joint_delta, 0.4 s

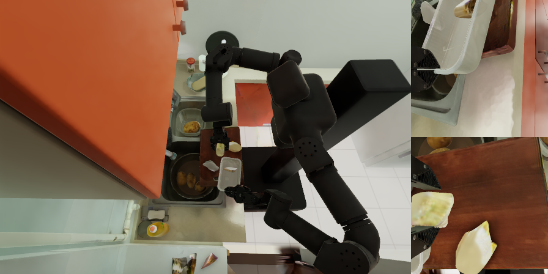R joints 81 -169 -76 -102 69 -71 15, 286 31 111, -6 8 -100, -99 9 7, 53. L joints -63 107 -110 -145 -85 -7 -21, 255 263 80, 50 -32 -80, 8 94 -32, 2. Camera 370 481 1120, 1 -46 -89, -100 -1 0

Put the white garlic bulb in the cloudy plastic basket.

R538507473461477593569459 L500500500500500500500498
